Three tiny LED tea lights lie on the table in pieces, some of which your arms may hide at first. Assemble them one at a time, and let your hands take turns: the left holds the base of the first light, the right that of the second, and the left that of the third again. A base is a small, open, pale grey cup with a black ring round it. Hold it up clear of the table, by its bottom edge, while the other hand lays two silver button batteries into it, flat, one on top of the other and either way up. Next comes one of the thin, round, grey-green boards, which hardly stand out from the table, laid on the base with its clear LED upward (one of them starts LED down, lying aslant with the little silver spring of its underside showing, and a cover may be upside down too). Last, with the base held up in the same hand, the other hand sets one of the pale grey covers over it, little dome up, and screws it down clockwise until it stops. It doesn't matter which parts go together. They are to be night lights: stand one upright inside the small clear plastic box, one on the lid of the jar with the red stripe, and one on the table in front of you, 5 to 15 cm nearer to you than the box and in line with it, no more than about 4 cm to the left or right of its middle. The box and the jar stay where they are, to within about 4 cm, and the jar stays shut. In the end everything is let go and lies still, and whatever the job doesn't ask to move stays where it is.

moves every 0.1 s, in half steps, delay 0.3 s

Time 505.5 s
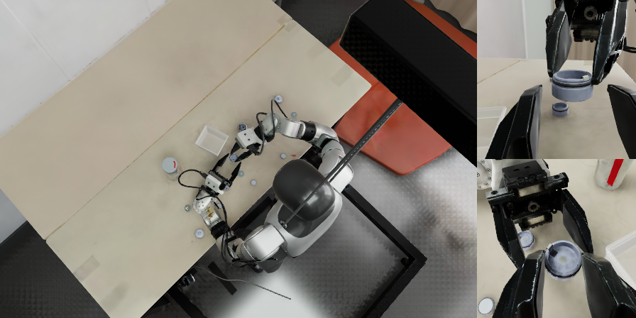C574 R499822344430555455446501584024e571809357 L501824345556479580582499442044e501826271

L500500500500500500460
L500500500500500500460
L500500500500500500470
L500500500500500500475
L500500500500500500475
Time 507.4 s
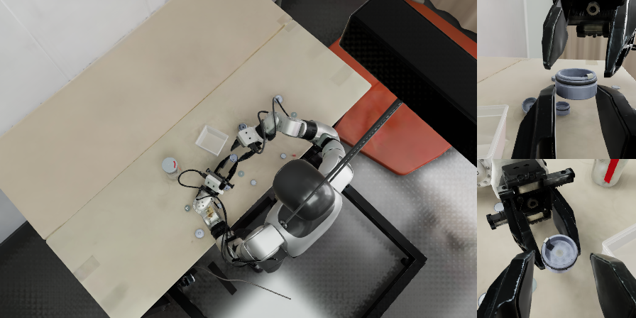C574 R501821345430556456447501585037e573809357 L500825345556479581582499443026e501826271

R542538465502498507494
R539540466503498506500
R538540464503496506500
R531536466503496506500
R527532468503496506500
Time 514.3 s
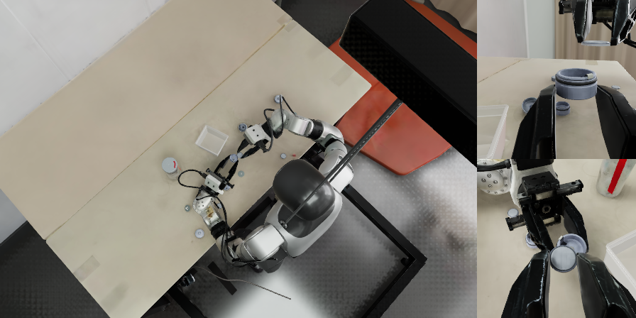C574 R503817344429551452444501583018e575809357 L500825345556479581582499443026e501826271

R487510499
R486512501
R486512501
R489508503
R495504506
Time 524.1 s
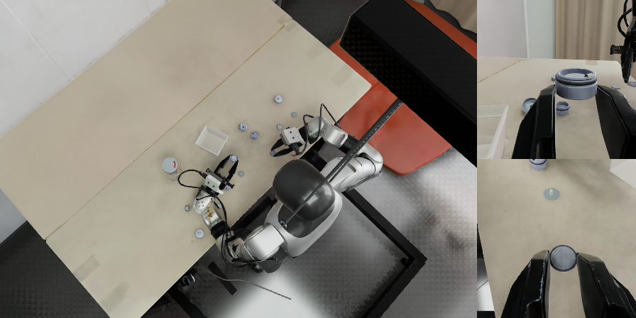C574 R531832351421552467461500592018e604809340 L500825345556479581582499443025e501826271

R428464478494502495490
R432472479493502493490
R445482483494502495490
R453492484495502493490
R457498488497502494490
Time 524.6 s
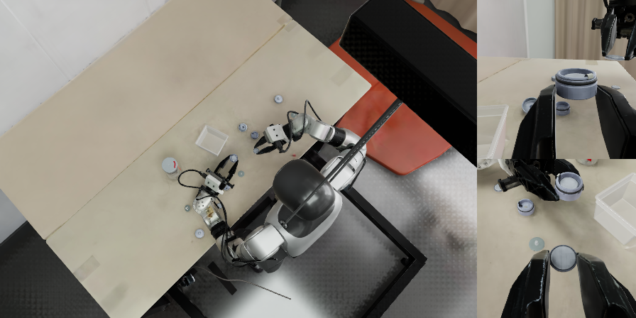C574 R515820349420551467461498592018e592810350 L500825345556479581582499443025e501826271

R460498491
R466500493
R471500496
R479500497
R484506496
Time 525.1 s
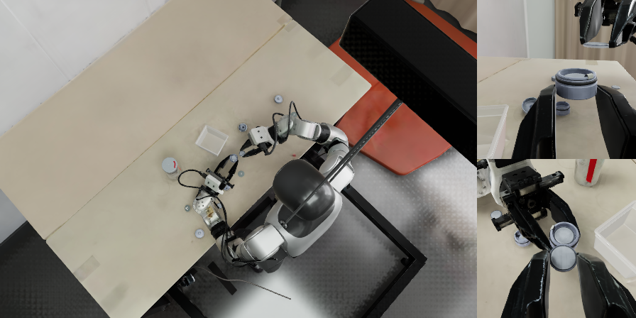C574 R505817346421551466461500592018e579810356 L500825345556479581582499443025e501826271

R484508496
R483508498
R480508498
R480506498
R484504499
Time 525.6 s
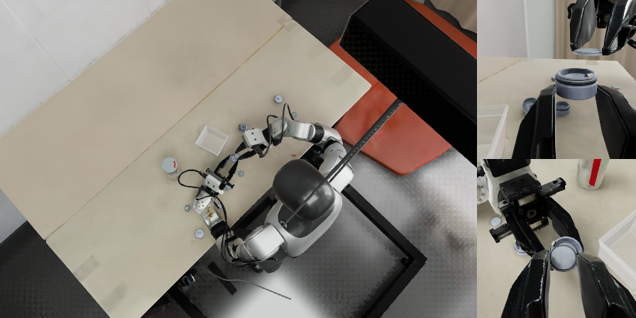C574 R501818344422552466461502592018e575811356 L500825345556479581582499443025e501826271

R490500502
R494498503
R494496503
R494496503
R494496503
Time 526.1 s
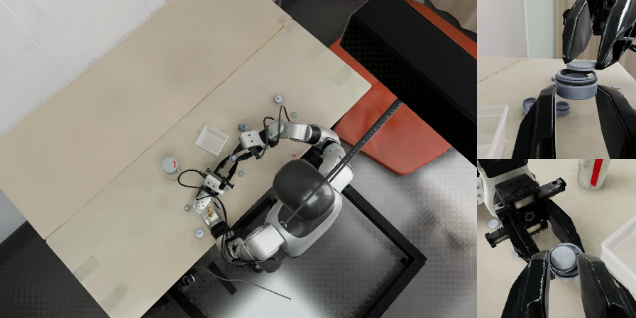C574 R499820343422552466461502592018e573811356 L500825345556479581582499443025e501826271

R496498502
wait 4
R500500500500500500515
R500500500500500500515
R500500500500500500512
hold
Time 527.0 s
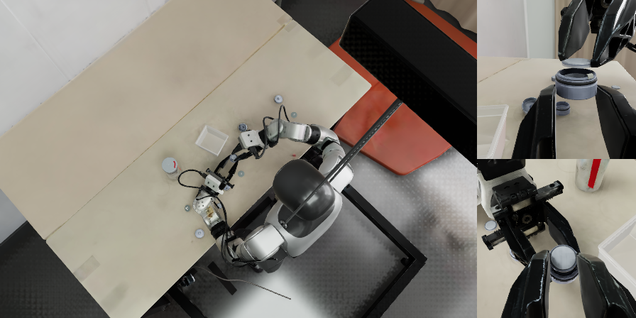C574 R499819344422552466461501592019e572811356 L500825345556479581582499443025e501826271

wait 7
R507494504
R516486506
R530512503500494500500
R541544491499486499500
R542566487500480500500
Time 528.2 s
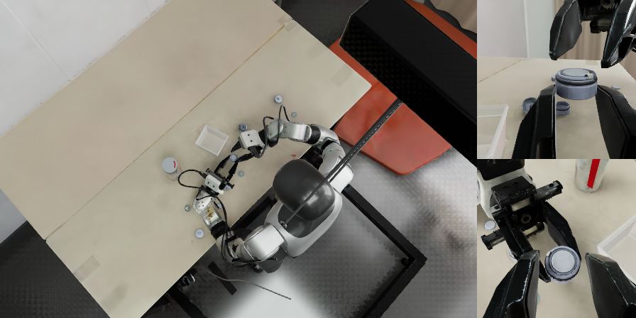C574 R499819344421552467462501592031e573811356 L500825345556479581582499443025e501826271

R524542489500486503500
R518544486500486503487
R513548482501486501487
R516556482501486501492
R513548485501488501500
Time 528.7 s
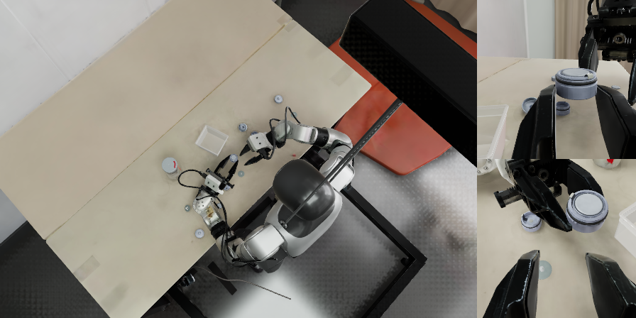C574 R506828343425552460454502589029e583812353 L500825345556479581582499443025e501826271

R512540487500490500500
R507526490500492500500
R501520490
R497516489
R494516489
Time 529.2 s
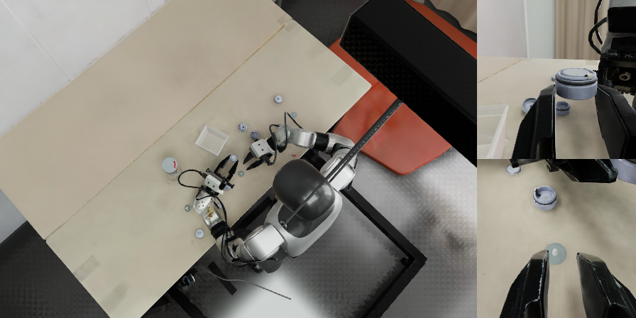C574 R509838341428552455447501585019e586814350 L500825345556479581582499443025e501826271

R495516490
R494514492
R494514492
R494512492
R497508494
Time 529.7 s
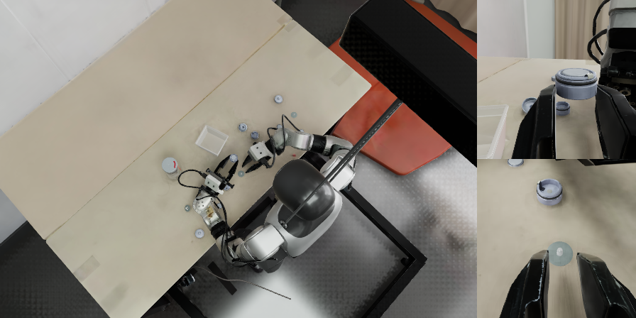C574 R508841339429552453446501584019e585815349 L500825345556479581582499443025e501826271

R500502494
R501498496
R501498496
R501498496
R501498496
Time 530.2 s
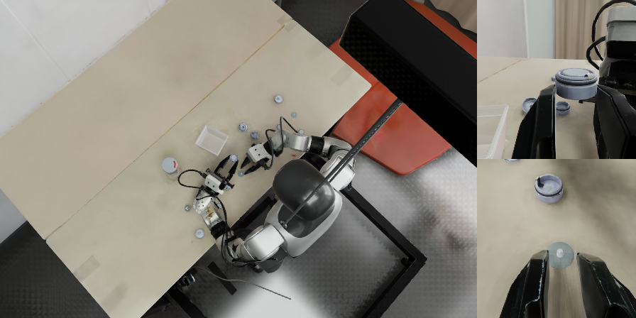C574 R507843338429553454446501584019e584816348 L500825345556479581582499443025e501826271

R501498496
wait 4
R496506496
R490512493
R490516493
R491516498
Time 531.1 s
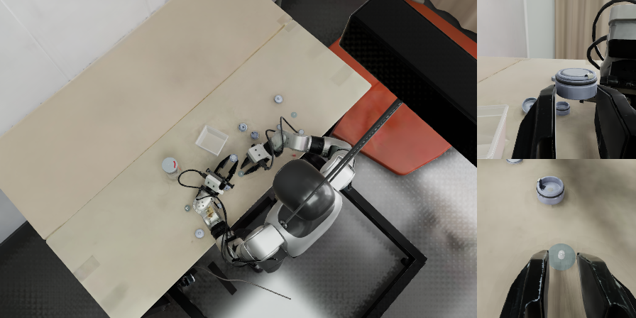C574 R507843338429552453446501584019e584816348 L500825345556479581582499443025e501826271

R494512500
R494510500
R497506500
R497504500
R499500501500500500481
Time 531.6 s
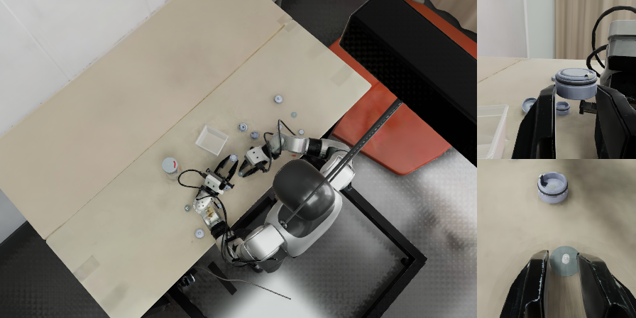C574 R505846336429552453446502584019e583817347 L500825345556479581582499443025e501826271

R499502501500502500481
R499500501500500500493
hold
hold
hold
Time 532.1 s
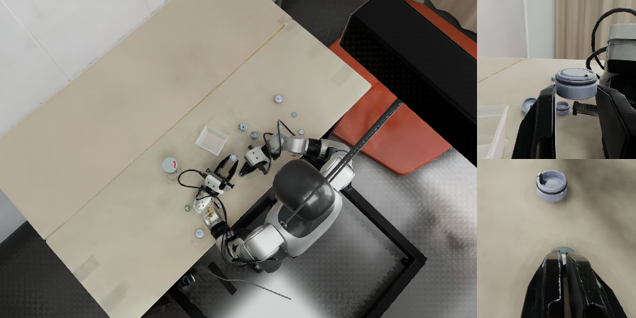C574 R505847336429552453446501584003e582817347 L500825345556479581582499443025e501826271

R499488501
R500474500
R500456500
R499442499
R499436499
R501436499
R501458499
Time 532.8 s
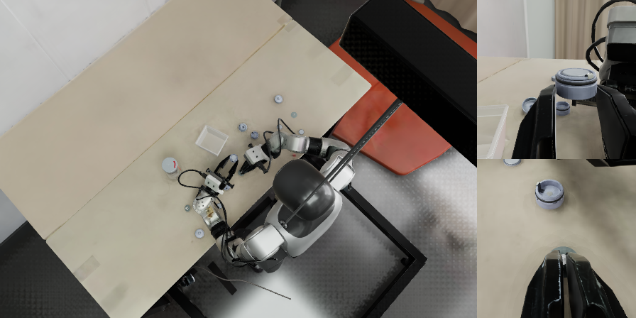C574 R505842337429553454446501584003e582817348 L500825345556479581582499443025e501826271

R501480499
R501494499
R500494500
R500494500
R500496500
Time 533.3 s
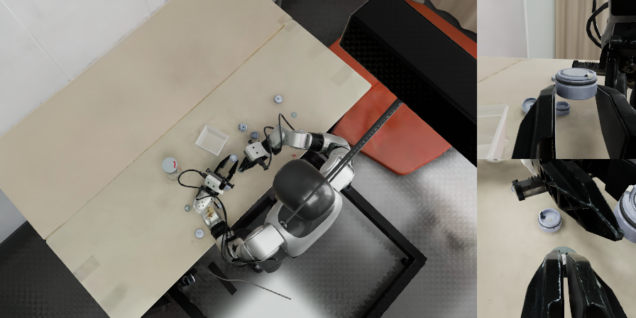C574 R505834337429553454446501584003e581815351 L500825345556479581582499443025e501826271

hold
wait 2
R519482518
R538468535
R531434550500498500498
R509408552499496501498
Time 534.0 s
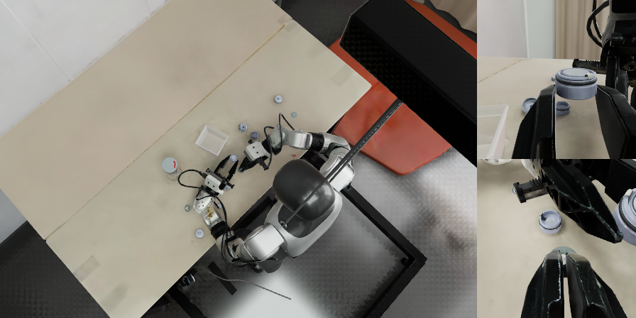C574 R505833337429553453446501584003e581814352 L500825345556479581582499443025e501826271

R480426533
R468466514
R463490505494502497498
R469500501
R473500505
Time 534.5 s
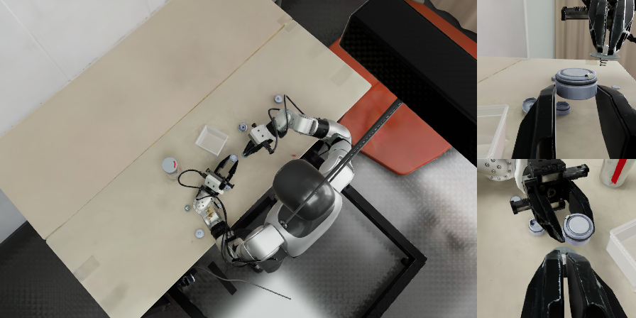C574 R507818346429552452443499582003e580807358 L500825345556479581582499443025e501826271

R482502505
R486506503
R487512499
R486512498
R486512498
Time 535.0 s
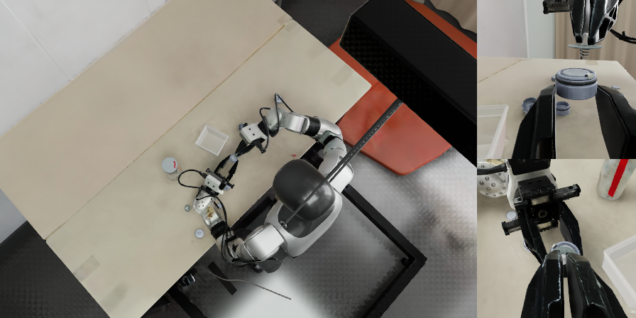C574 R501817345430551450443502582003e574806359 L500825345556479581582499443025e501826271

R484512499
R490508502
R493504505
R496502507
R497502506
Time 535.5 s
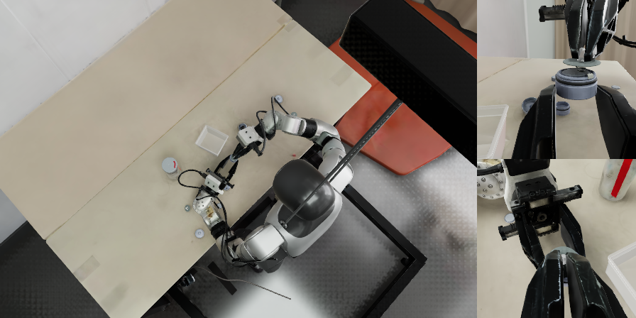C574 R499819343430551450443503582003e572808359 L500825345556479581582499443025e501826271

R497502506
R496502504
R497500503
hold
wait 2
R499500501500498500514
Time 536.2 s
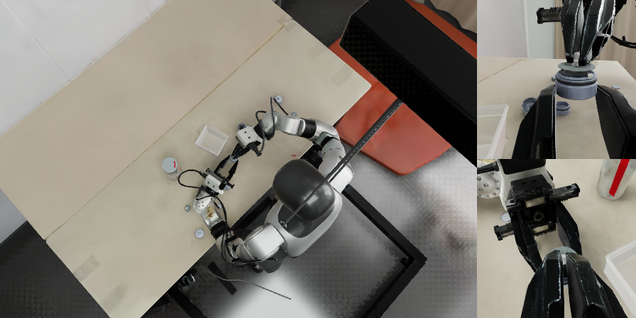C574 R498819343430552451444502582003e571808359 L500825345556479581582499443025e501826271

R499500501500498500514
R500500500500500500510
hold
hold
hold
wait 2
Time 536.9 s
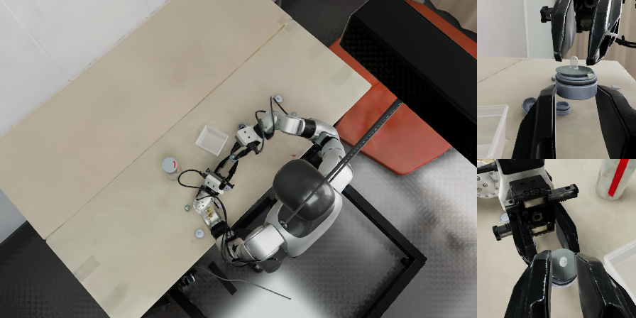C574 R498819344430552451443502582016e571807359 L500825345556479581582499443025e501826271

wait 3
R506494505
R515486511
R531494534503508497500
R545504549501514496500
R549510559501518493500
R545510560501520496506
R544510565501520496506
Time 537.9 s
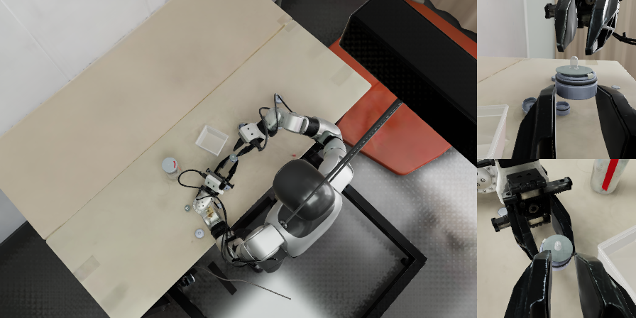C574 R502819348429554454447502585016e574806359 L500825345556479581582499443025e501826271

R543514566501522496500
R543514569503522494500
R546516572504524496500
R546516572504522493500
R546518572504522493500
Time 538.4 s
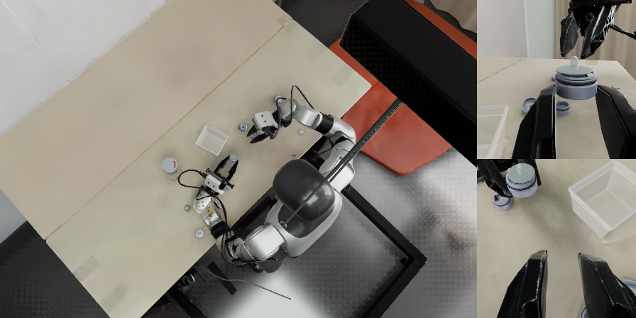C574 R512822361426558465460504592021e585805358 L500825345556479581582499443025e501826271

R546518574504524493500
R547520573503524494500
R547520573504524493500
R549520574504524493500
R550520573504524493500
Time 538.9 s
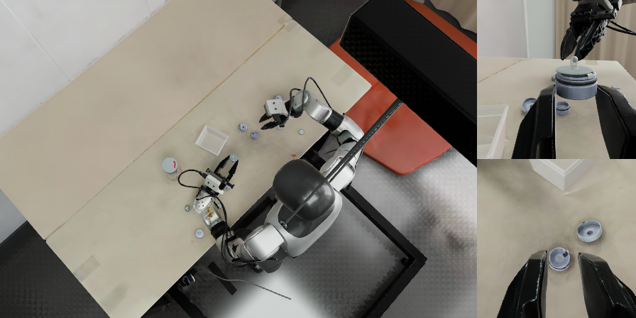C574 R522827375425562479477505597021e591803356 L500825345556479581582499443025e501826271

R552520574504524493500
R552522574505524491500
R550520570504522490500
R535512551503514494500
R532510542503512494500
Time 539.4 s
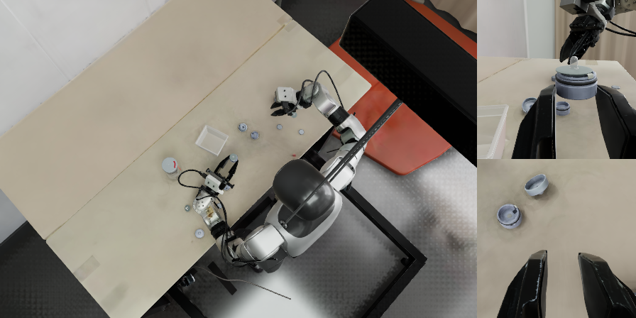C574 R532832390425566493494504600021e593802356 L500825345556479581582499443025e501826271

R527510536503510494500
R526510534503510494500
R524508530501510496500
R521508525501508496500
R518506519501506496500
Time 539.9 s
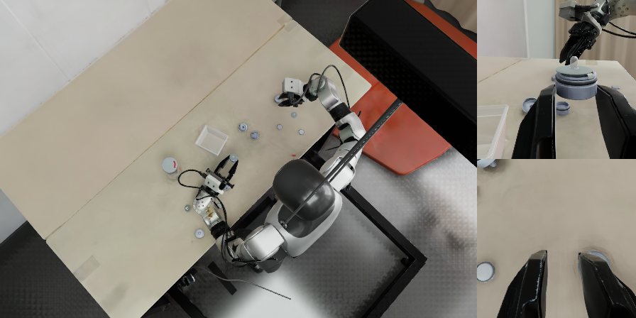C574 R539835400428569502505503600021e591801357 L500825345556479581582499443025e501826271

R516504518501504496500
R515504516501504496500
R514504518503506497500
R513504515503506497500
R510502512
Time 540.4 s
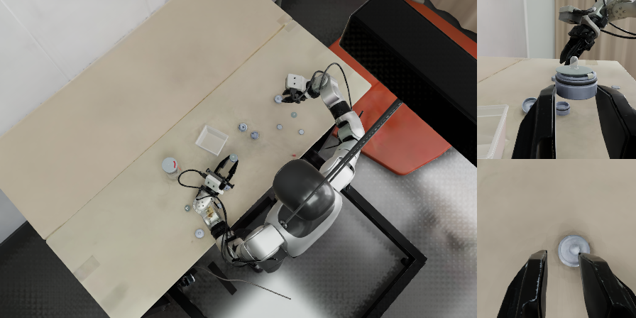C574 R542837404429570506510502599021e590801358 L500825345556479581582499443025e501826271

R506498508
R503498506
R503498503
R503498503
R503498503
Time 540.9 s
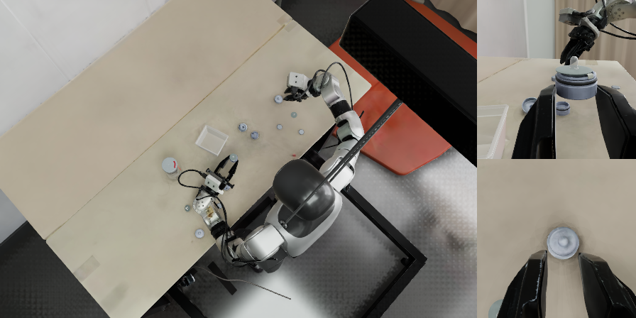C574 R544837406430571508513502599021e590801358 L500825345556479581582499443025e501826271

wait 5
R489510503
R478520504
R475530504
R477534501
R485530502
R489526501
R496522499
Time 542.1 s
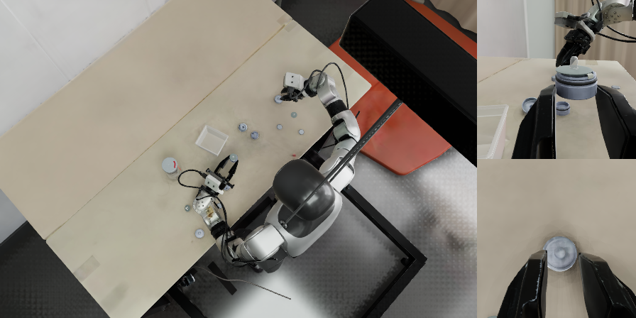C574 R540840407430571509513501599021e587801359 L500825345556479581582499443025e501826271

R497516497
R497510497
R494506497
R496506496
R496506496
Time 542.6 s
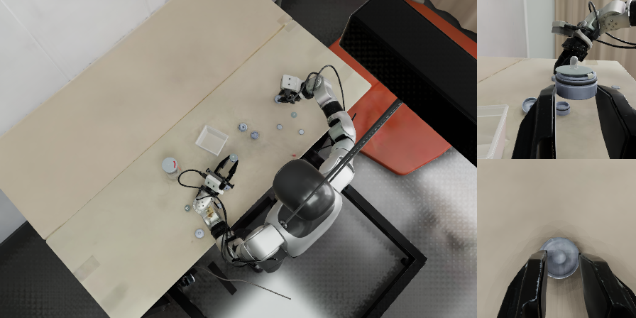C574 R539844408431572509514501599021e584803359 L500825345556479581582499443025e501826271

R497506494497498500479
R497506494497498500479
R500506497499500499491
R500504497499500499494
R500504497499500499494
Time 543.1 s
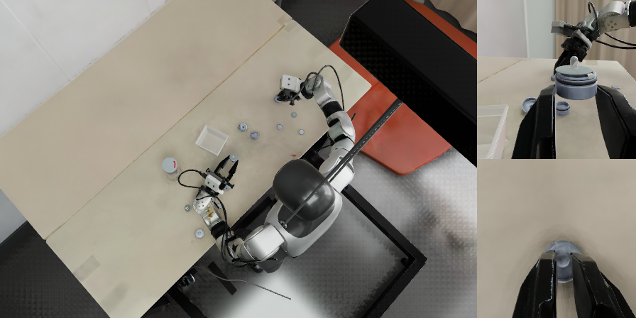C574 R539844407430571508513501599009e584803360 L500825345556479581582499443025e501826271

R500504497499500499494
R500492497
R500478497
R488456481
R477434466
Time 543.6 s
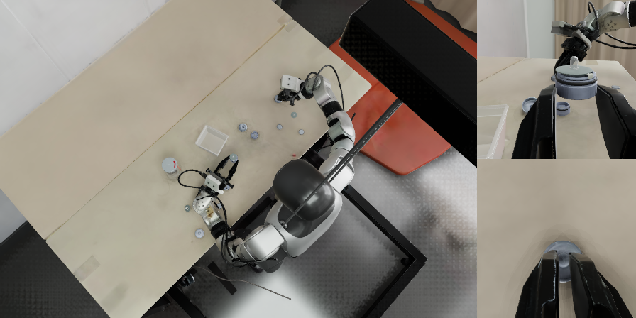C574 R538844407430571508513501599008e584803360 L500825345556479581582499443025e501826271

R465418455
R461414451
R473440467
R487466485
R497484500
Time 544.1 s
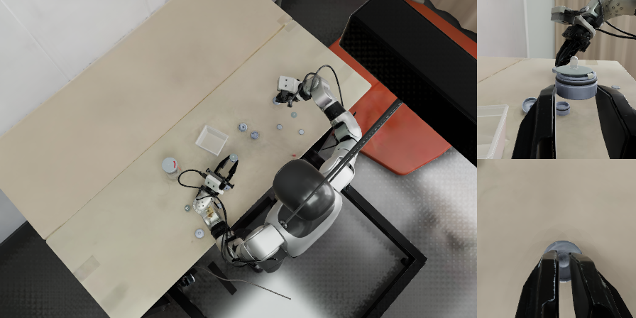C574 R535836401432573508513501599008e588802358 L500825345556479581582499443025e501826271

R500488503
R499488504
R500488506
R500490503
R500492503
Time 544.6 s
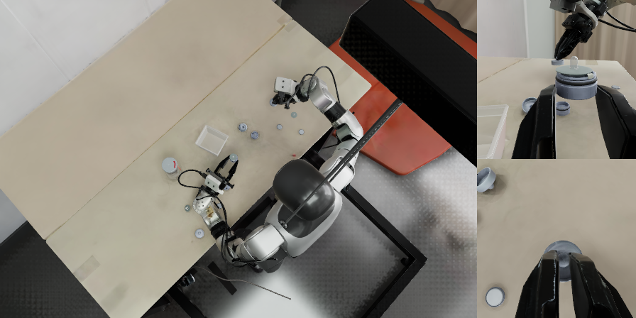C574 R533831398432573507513502599008e589801359 L500825345556479581582499443025e501826271

R499496501
hold
hold
hold
hold
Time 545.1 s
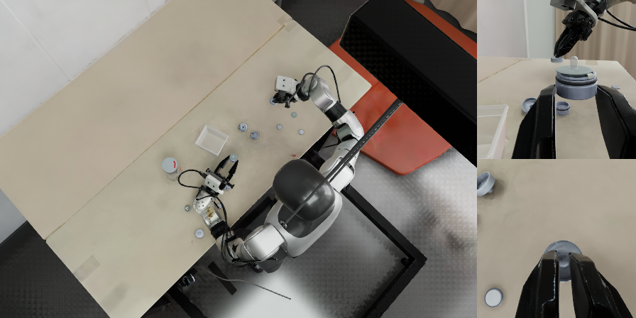C574 R533830399431572508513501599008e589800359 L500825345556479581582499443025e501826271

R491496486500484500494
R482490470500468500494 L500500500500498500490
R472486456501458499494
R469486448501456499494 L501500501500496500490
R468486443500456497494
R466486442500454497494
R465486441501454499494 L501502501500498500490
R465488441500454497494 L501502501500496500490
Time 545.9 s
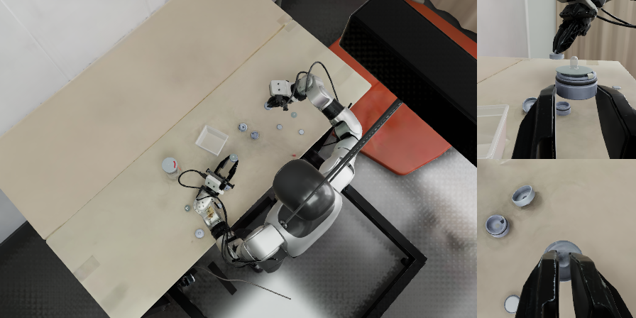C574 R527826391430570491488501599008e587798361 L500825345555479581583499444025e501826270

R466488439500456497494
R465486441500456497494e470478516 L500500500500496500490
R468490441500456497494e468476514
R466488436497454497494
R466492436496454499494 L501500501500496500490
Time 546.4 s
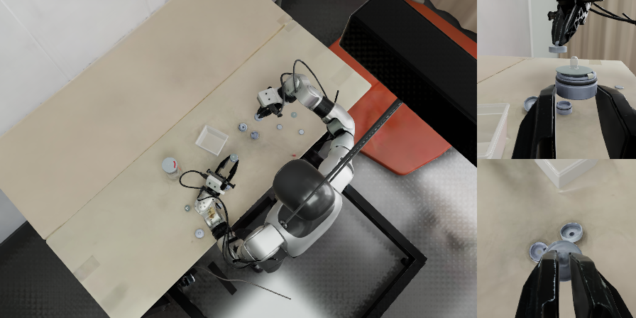C574 R518821379437571468455500589008e581796363 L500825346553480582584499445025e502826270

R465488438497456497494
R466488442500456497494e452478508 L501500501500496500490
R468488443500456497494e449472505
R483498460497472497494
R484500464497476497494
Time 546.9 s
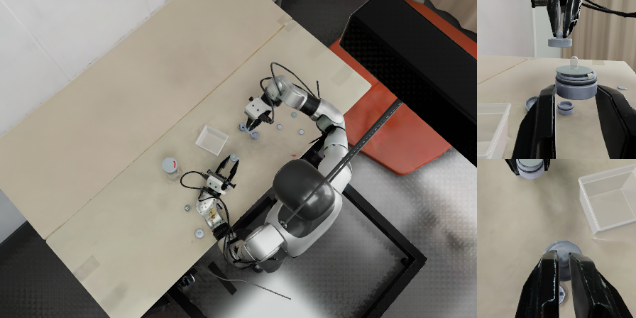C574 R510817366451571448427500569008e572793366 L500825346551480583585499447025e502826269

R481496464499474499494
R477490463499472499494
R486498477499482499494e476478500
R491500481499486499494
R489500479497488500494
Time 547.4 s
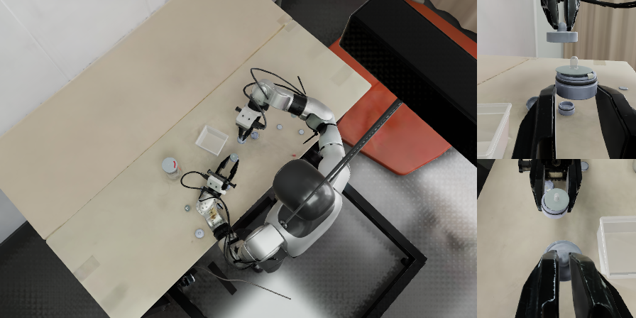C574 R505815357466571438413501549008e563789366 L501825346551480584585499448025e503827269

R488500478497486500494
R488496481500488500494
R489496482500488500494e483478498
R491498483500488500494e483476498
R489498482497488500494
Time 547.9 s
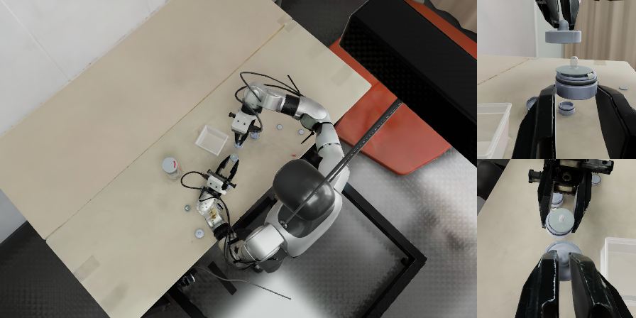C574 R502814352473571435408501539008e559786366 L501825346551480584585499448025e503827269

R492502488497494500494
R494498492
R496496496
R496496496
R496496496
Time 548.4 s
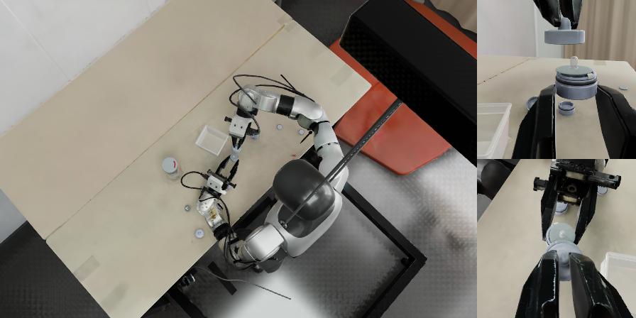C574 R501814350478571433405501532008e556784365 L501825346551480584585499448025e503827269

R496496496
R497498497
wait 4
R498502490
R496504483
R496504480
R498504482
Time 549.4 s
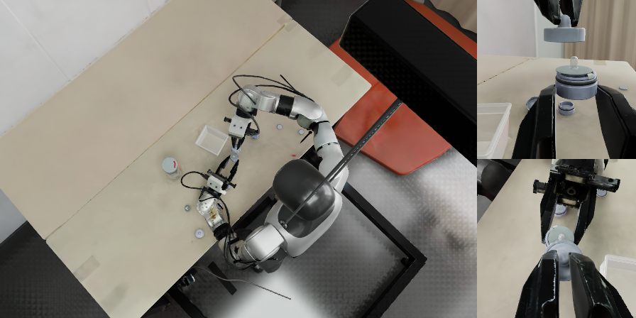C574 R500814349478571433405501532008e555783365 L501825346551480584585499448025e503827269

R498506482e500486500
R498506482e499484501
R501508484
R501506490
R501502496
